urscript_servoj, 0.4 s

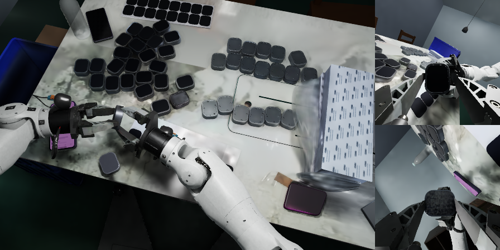R joints -72 -77 37 -77 150 23 -4, 416 203 130, 40 92 0, -59 26 -77, 60. L joints 71 -37 -50 -62 -68 3 -76, 416 212 136, 29 -95 -8, -80 -29 52, 63. Camera 111 -39 835, 41 7 -91, 16 -99 0
servoj([-1.2570, -1.3372, 0.6469, -1.3474, 2.6144, 0.3950, -0.0659]) # right
rq_move(68) # right
servoj([1.2453, -0.6382, -0.8728, -1.0754, -1.1908, 0.0518, -1.3280]) # left
rq_move(58) # left

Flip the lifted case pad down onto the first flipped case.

servoj([-1.2843, -1.3356, 0.6308, -1.3138, 2.5785, 0.4246, -0.0121]) # right
rq_move(105) # right
servoj([1.2228, -0.6383, -0.8732, -1.0019, -1.1851, 0.0470, -1.3942]) # left
